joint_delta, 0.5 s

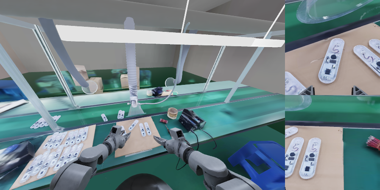R joints -94 -11 -6 -160 0 -60 7, 403 -127 106, 79 25 -57, 30 -95 0, 119. L joints 86 11 3 -150 -1 59 -11, 444 141 71, 77 -25 -58, -31 -95 1, 46. Base. Camera 44 25 640, 87 -1 -49, 0 -100 1

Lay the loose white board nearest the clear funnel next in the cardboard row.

R500500500500500500500501 L377606452645449450357501 B500500500
